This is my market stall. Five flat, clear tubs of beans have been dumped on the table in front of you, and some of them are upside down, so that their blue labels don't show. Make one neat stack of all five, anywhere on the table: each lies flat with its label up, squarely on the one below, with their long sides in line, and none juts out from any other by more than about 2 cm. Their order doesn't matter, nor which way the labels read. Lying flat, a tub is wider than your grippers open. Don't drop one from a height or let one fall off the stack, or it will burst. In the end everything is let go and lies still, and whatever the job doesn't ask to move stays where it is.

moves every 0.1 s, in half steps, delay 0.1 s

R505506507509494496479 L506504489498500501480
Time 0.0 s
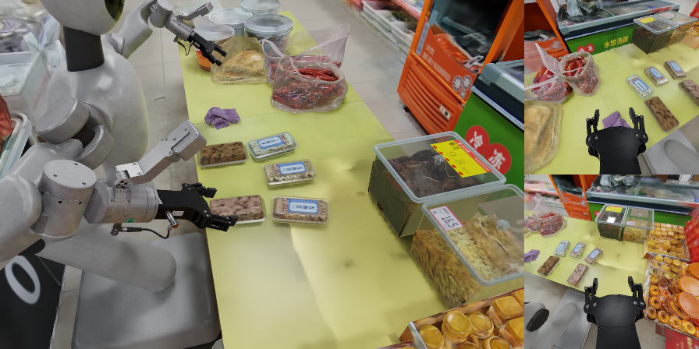C545 R477623353568557546555501417071e367632329 L456656568580558488485501401071e342656544

R508514514518490491479 L512508478495500504480
R521536530530492494486 L534522441488504507487
R534554545536496498500e493524514 L551532410483504511500
R542566559538498504500e498520510 L564538387478506514500e546506522
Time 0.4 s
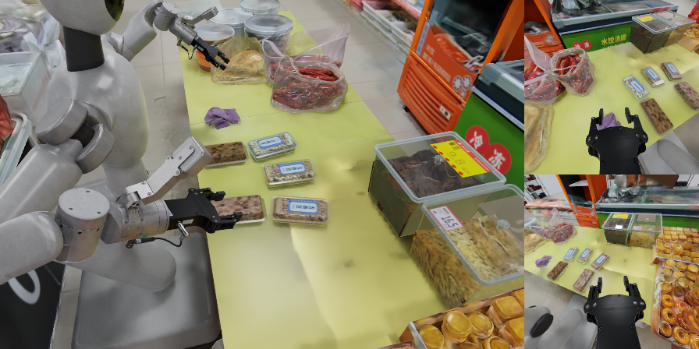C545 R480628358567546558560512421051e368637331 L460660560577561484485493401052e345656546

R540582561536500513500 L571540378475506513500e538478540
R544578569534500514500 L565548380479506517500
R545574568532502515500 L566552373477508518500
R545572568531502517500 L570552371475508519500e589510522
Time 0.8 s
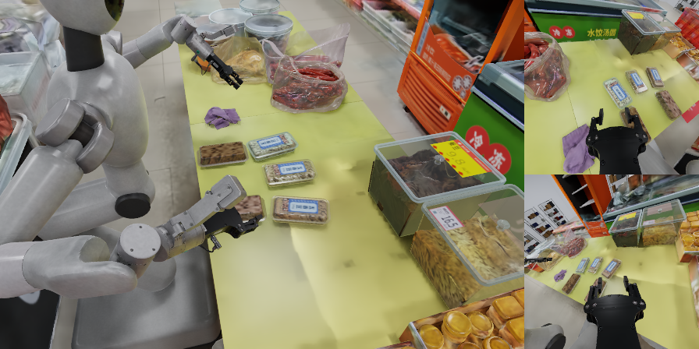C545 R489644370564536568557537426050e370642332 L474669536570564470484474405052e356656551

R545574568529502518500 L572546375476506516500e600526500
R545574568527502519500e544522492 L571542380478506514500
R547574567526502522500e549522493 L572540375477506512500
R547576567523504523500 L572540375476506514500
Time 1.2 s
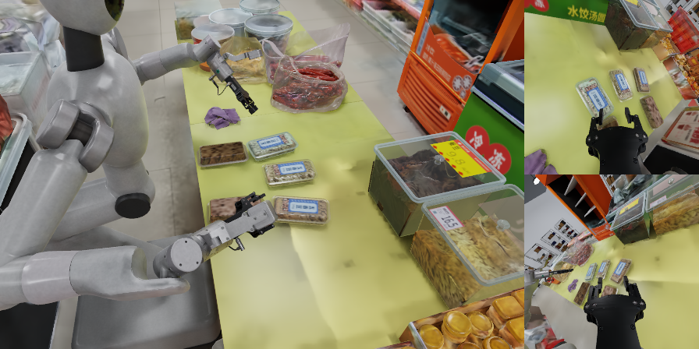C545 R499660384562530573548559435050e378649332 L488680511561566457485456411052e375662550

R549572566522504521500 L571542373476506514500e595516467
R547572567520504522500 L572542375478504514500e590504471
R549574566519506525500 L570546380480504515500
R552570567516506524500 L569544374478506514500
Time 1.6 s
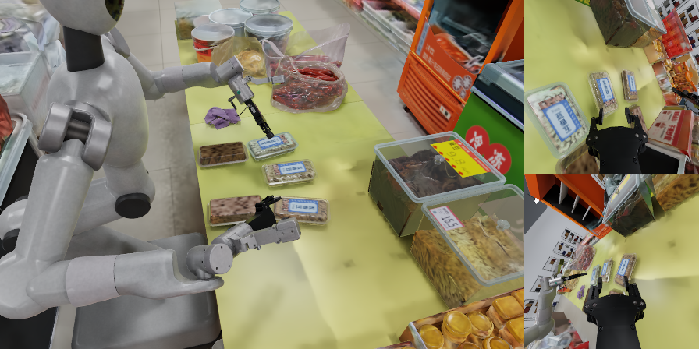C545 R508678397559530575533576444050e390655334 L502689486552564444488440421052e394667540

R552570567514506524500 L569544374477506512500
R552568567508508525500 L568544377479504513500e586488441
R552570567504510526500 L568546377481504512500e588478440
R548564564495510524500 L563546392489504509500
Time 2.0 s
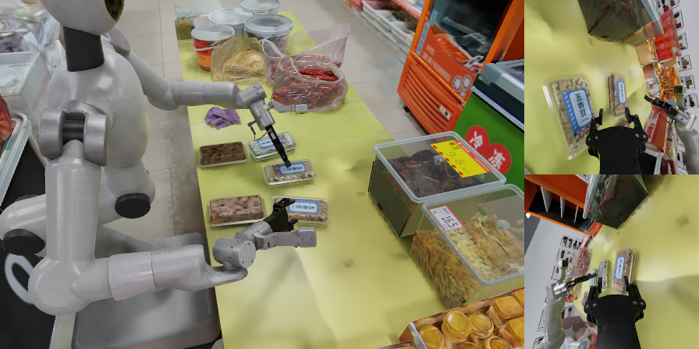C545 R518695410557537573513584448050e402665341 L517699460545558432492427432052e411668527

R544560560486510523500 L557542398492502508500
R532532541483508518500 L537528433
R519512525481506512500 L518514465
R509500511489502505500 L509508490
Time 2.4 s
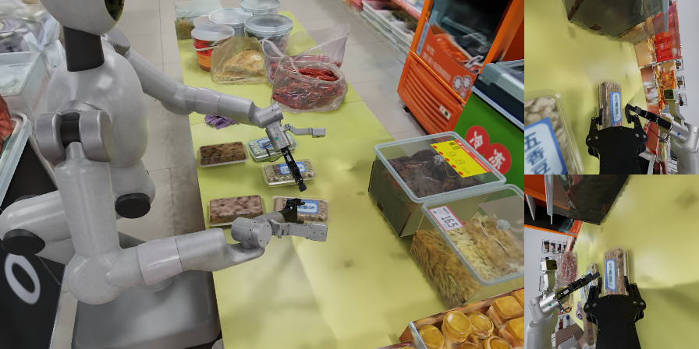C545 R524707419555554564495578438050e412671350 L526706443542557429495423436052e424664515

R504492509 L502500495e507492506
Le503494507
L502502504
hold
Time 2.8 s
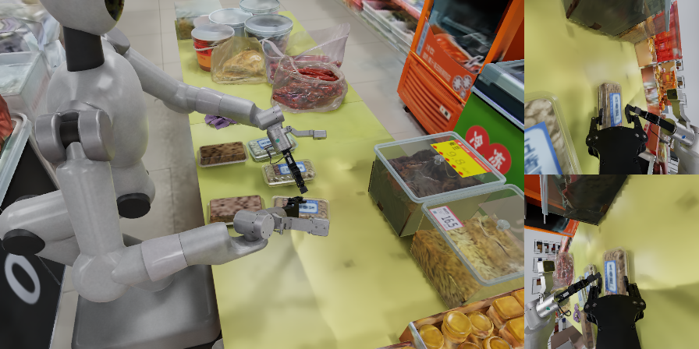C545 R525707420554556562494577436050e414671351 L527707442542557429495423436052e425663515

hold
hold
hold
R502514499 L502512499
R504526500 L504524498
